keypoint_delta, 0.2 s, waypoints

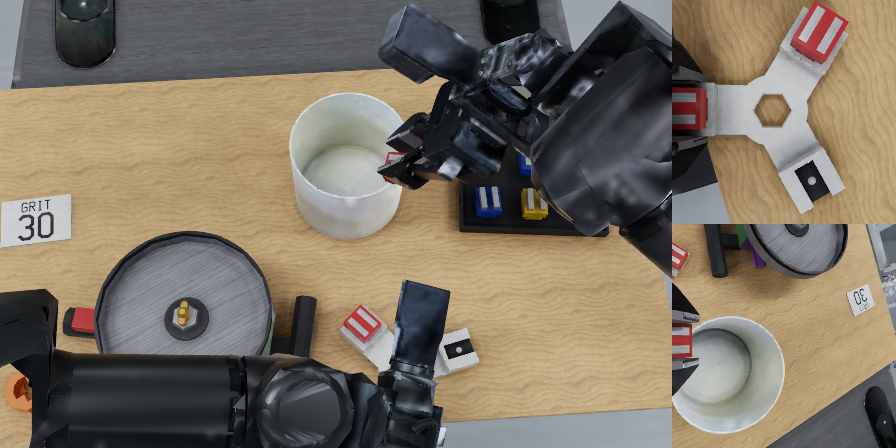R 65 695 362, -54 83 12, 28 4 96, 27. L 61 862 130, 4 99 16, 97 0 -23, 40. Camera 895, 0 92 39, 100 0 0

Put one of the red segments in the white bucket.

R472499520519507536506504483 L500500500462500508539500491
